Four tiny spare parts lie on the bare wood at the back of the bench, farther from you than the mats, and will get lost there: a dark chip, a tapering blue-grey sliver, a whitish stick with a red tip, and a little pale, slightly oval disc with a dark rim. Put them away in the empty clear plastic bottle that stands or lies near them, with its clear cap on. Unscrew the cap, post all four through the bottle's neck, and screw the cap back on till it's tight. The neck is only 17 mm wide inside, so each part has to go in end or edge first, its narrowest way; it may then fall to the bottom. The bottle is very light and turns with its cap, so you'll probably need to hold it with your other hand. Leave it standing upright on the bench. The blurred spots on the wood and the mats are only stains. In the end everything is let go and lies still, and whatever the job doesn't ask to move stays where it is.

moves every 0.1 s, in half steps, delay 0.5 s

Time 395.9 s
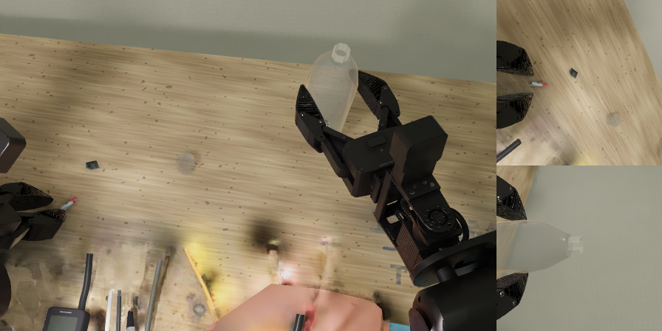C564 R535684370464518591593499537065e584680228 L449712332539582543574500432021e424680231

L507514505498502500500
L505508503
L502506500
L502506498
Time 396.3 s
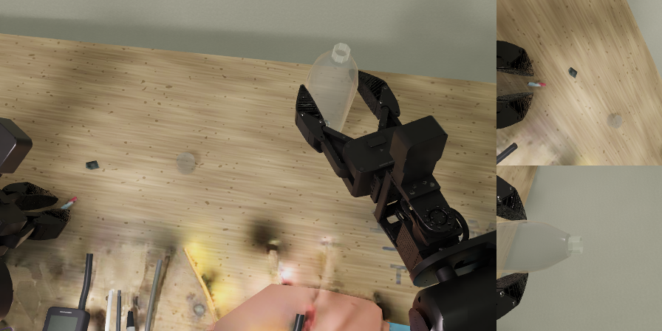C564 R535684370464518591593499537065e584680228 L450714333539582542573500432021e424680231

L502506498
L502506498
L502506498
L502506498
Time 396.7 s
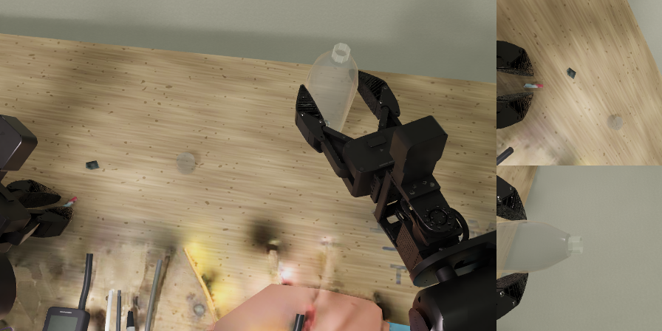C564 R535684370464518591593499537065e584680228 L450715334539582542573501432021e424680232

L502506498
L502506498500502498494
L502506498500502498494
L499506496498500500488
L499506496498498500490
L501506496498500500491
L501506496498500500494
L501506496498500500495
L503506495
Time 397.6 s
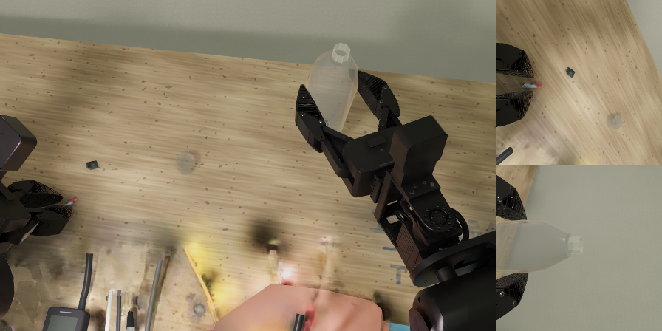C564 R535684370464518591593499537065e584680228 L451715334540582542572501431016e424680232

L503506495
L503506495
L511486502500504500504
L518466511503506504500
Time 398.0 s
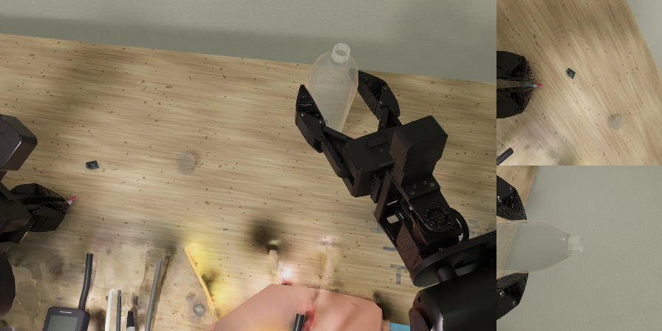C564 R535684370464518591593499537065e584680228 L450715334539582542573501431004e424680233

L531434527515516516500
L549414534522528522500
L561412531526538530500
L563414531529544535500
L570420528530548539500e467452555
L572422527530548541500e470446560
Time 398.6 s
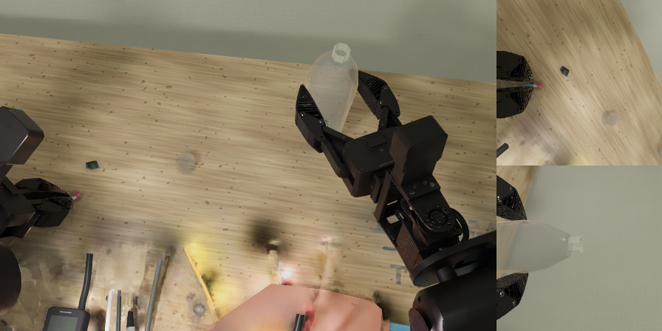C564 R535684370464518591593499537065e584680228 L453710336538582542570504429004e423678235

L576426527528550544500
L580428526526552544500
L582432526526554544500
L580434526527554546500
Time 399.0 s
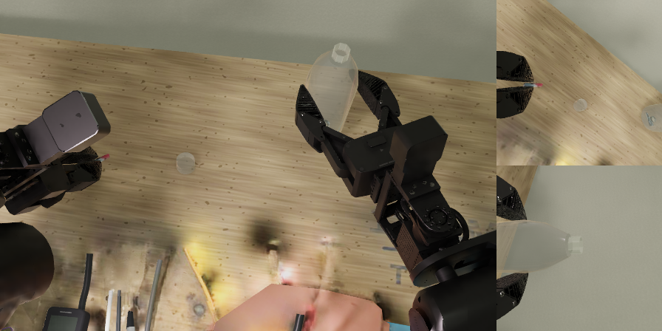C564 R535684370464518591593499537065e584680228 L465693342533581548545532416004e420672244

L584438525527556548500
L588438524527558548500e514420563
L590442524527560548500e519414560
L588444526528560550500
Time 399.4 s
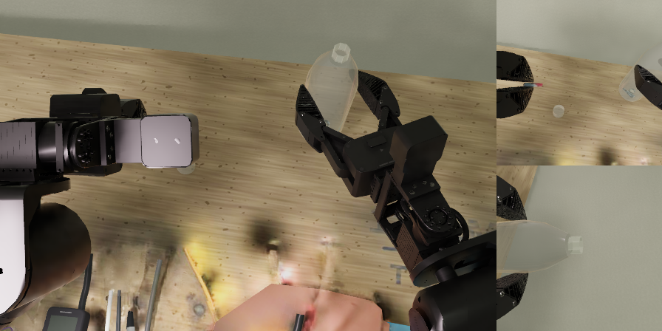C564 R535684370464518591593499537065e584680228 L483676348526580555492558419004e417660258

L592450526528560552500
L595450527528562554500
L595460529528564554500
L596464533530566553500
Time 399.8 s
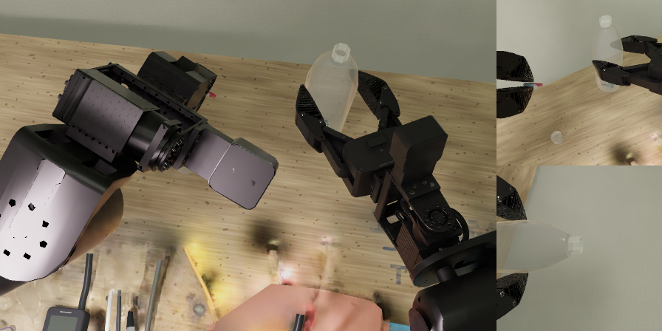C564 R535684370464518591593499537065e584680228 L501663353524577560441560446004e421645270

L584484535529558549500
L572496536528550544500
L542514527518534533500
L518518519510520521500
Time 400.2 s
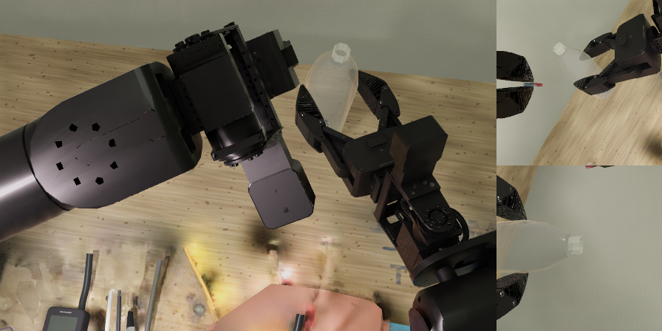C564 R535684370464518591593499537065e584680228 L519655357524574563409540487004e429630278

L502512512506510509500
L498504502
Le500490500
Le502490500
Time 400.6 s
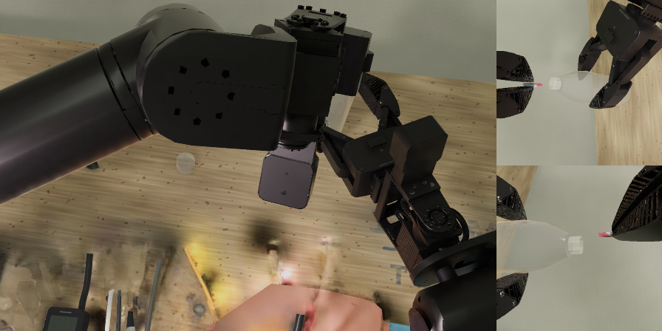C564 R535684370464518591593499537065e584680228 L537653364528569567406505534004e443613283

hold
hold
hold
hold
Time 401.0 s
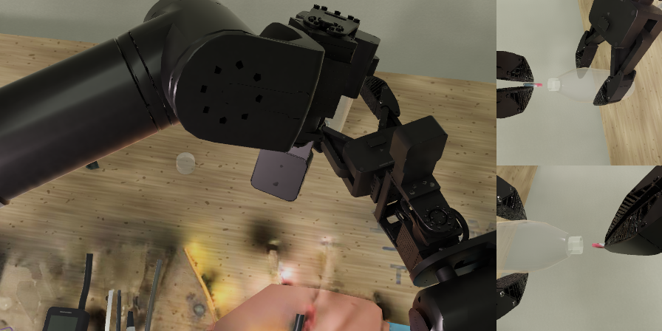C564 R535684370464518591593499537065e584680228 L537655365528568568408500538004e446611283

L502508498
L502514498
L500514498
L498512498
L500514498
L500514498
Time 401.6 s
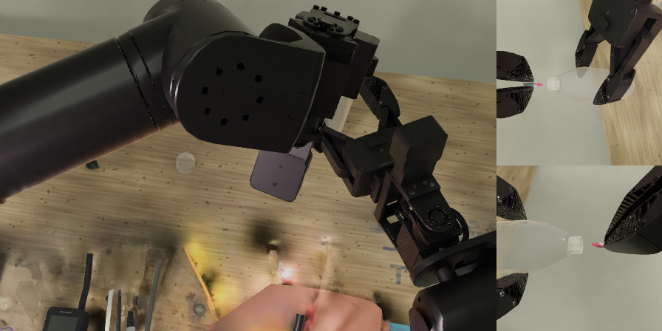C564 R535684370464518591593499537065e584680228 L537655365528568568408500538004e445610283

L500514498
L498512500
L498508500
Le502492500
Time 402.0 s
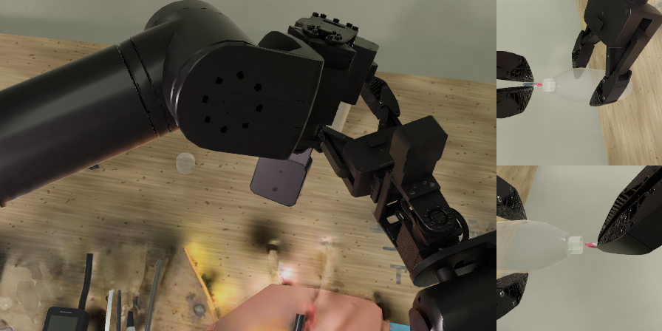C564 R535684370464518591593499537065e584680228 L537657365528568568408500538004e445611283

hold
hold
hold
hold
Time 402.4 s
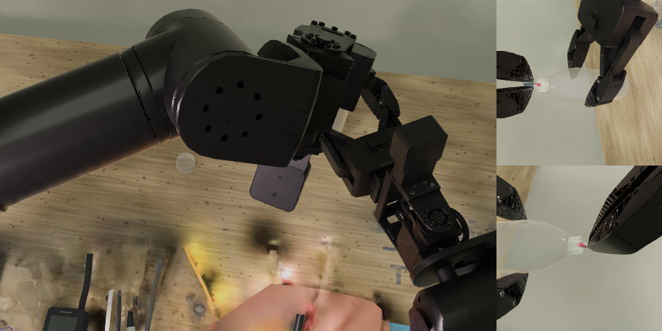C564 R535684370464518591593499537065e584680228 L537659365528568568408500538004e445612283

hold
L500500500500500500517
L500500500500500500517
L500500500500500500513
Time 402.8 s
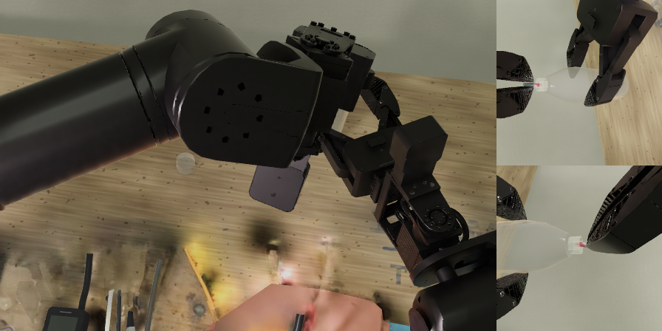C564 R535684370464518591593499537065e584680228 L537659365528568568408500538004e445611283

L500500500500500500505
hold
hold
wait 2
L483494483495502507505
